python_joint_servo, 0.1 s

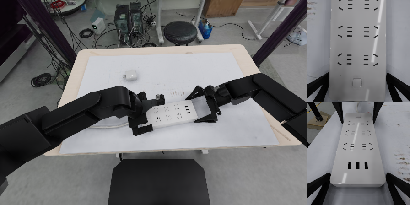R joints -29 40 41 -84 -32 74 16, 441 -128 19, -16 82 -55, 98 19 0, 99. L joints 30 -35 -60 114 46 -16 -72, 406 50 20, 8 -42 -90, -98 -19 0, 99. Torso joints 120. Base. Camera 217 27 469, 50 0 -87, 0 -100 0
right.servo_j([-0.502, 0.704, 0.724, -1.469, -0.557, 1.292, 0.282])
right.gripper.move(0.099)
left.servo_j([0.526, -0.607, -1.049, 1.981, 0.795, -0.284, -1.251])
left.gripper.move(0.099)
torso.move(0.120)
base.move(0.000, 0.000, 0.000)

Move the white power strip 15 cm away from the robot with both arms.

right.servo_j([-0.502, 0.704, 0.730, -1.478, -0.561, 1.283, 0.292])
